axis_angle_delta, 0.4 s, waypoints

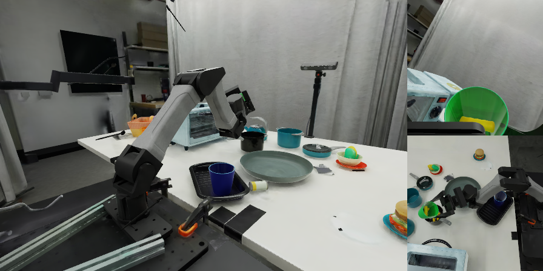R 621 148 213, 73 58 37, 43 -81 41, 67. Camera -155 -383 327, 68 69 -26, 70 -71 -3

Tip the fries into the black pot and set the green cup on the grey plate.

position: -0.3 -0.1 0.3; rotation: -0.26 -0.66 -0.70 1.1; gripper: 6.2
